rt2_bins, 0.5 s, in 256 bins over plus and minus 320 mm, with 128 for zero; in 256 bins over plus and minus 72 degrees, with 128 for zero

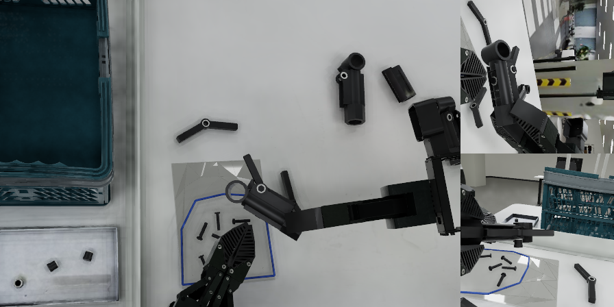R 412 -85 104, -6 93 -37, 15 -36 -92, 30. L 402 -19 77, 84 -52 -16, -53 -85 -2, 0. Camera 295 193 846, 26 -25 -93, -6 -97 24

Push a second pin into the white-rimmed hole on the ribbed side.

0 142 104 136 106 83 179 255 134 130 144 147 139 112 144
